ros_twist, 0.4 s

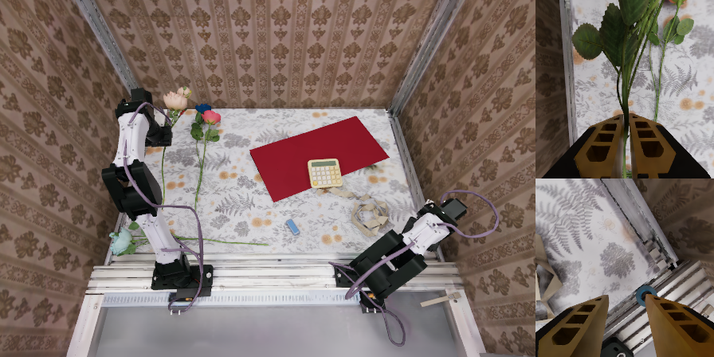R 108 -479 68, 13 -26 -96, -60 -79 13, 42. L 435 391 178, 30 2 -95, 6 -100 -1, 4. Camera -175 7 948, 51 1 -86, 0 -100 -2

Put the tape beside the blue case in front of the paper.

right_twist: {linear: {x: -0.036, y: -0.028, z: 0.001}, angular: {x: 0.29, y: 0.48, z: 0.57}}
right_gripper: {position: 0.053}
left_twist: {linear: {x: 0.047, y: 0.244, z: -0.045}, angular: {x: 0.02, y: -0.10, z: 0.24}}
left_gripper: {position: 0.000}
